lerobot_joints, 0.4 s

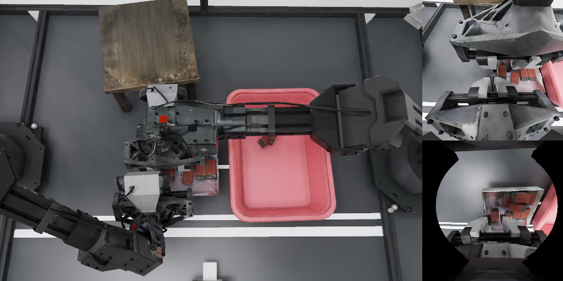R joints -3 48 -38 6 83 85, -8 84 64, -10 0 -99, 5 -100 0, 29. L joints -27 27 15 -139 -80 40, -32 110 54, 75 4 -66, 6 -100 0, 2. Camera -172 0 795, 29 -1 -96, 0 -100 1
{"right_j1.pos": -2.6, "right_j2.pos": 48.1, "right_j3.pos": -38.2, "right_j4.pos": 6.0, "right_j5.pos": 82.7, "right_j6.pos": 85.1, "right_grip.pos": 51, "left_j1.pos": -27.2, "left_j2.pos": 27.5, "left_j3.pos": 14.7, "left_j4.pos": -139.3, "left_j5.pos": -80.2, "left_j6.pos": 40.2, "left_grip.pos": 3}

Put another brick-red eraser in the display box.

{"right_j1.pos": -3.6, "right_j2.pos": 45.1, "right_j3.pos": -42.2, "right_j4.pos": 6.0, "right_j5.pos": 88.2, "right_j6.pos": 85.6, "right_grip.pos": 45, "left_j1.pos": -27.2, "left_j2.pos": 27.5, "left_j3.pos": 14.7, "left_j4.pos": -138.8, "left_j5.pos": -80.2, "left_j6.pos": 40.2, "left_grip.pos": 0}
